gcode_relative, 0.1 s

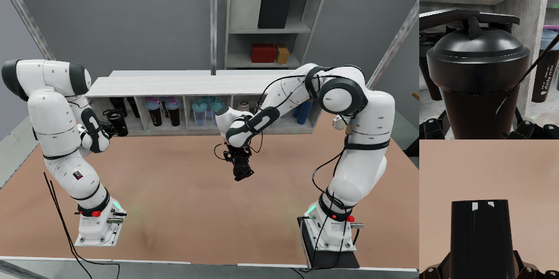R 268 -153 92, -9 -34 -93, 4 -94 34, 77. L 501 581 160, 93 -29 -22, -30 -95 0, 77. Camera -441 -3 967, 71 2 -70, 2 -100 -1

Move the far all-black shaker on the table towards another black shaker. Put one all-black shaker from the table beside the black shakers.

T1 G91 G1 X0.0 Y0.1 Z-3.2 A0.0 B0.0 C0.0 S36.6
T2 G91 G1 X10.4 Y-3.1 Z-0.8 A0.0 B0.0 C0.0 S37.6
